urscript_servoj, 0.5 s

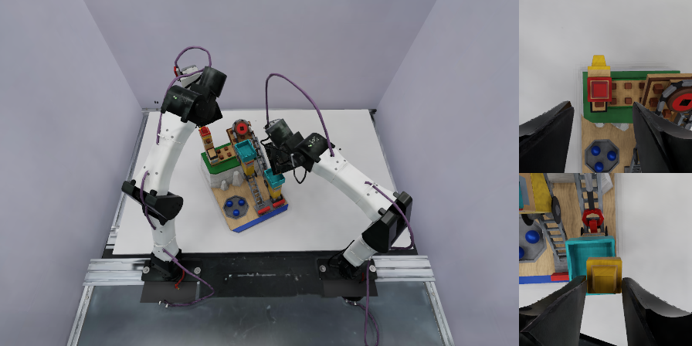R joints 43 92 93 -58 12 17, 288 -66 222, 54 21 -82, 38 -92 1, 30. L joints -27 112 142 -84 -35 -43, 395 183 337, 69 29 -66, 44 -90 7, 56. Camera -173 14 950, 51 -2 -86, -1 -100 1
servoj([0.7466, 1.6098, 1.6214, -1.0191, 0.2016, 0.3014]) # right
rq_move(170) # right
servoj([-0.4689, 1.9482, 2.4792, -1.4653, -0.6162, -0.7558]) # left
rq_move(98) # left

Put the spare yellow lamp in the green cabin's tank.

servoj([0.7729, 1.6463, 1.6668, -0.9961, 0.1907, 0.2667]) # right
rq_move(239) # right
rq_move(99) # left
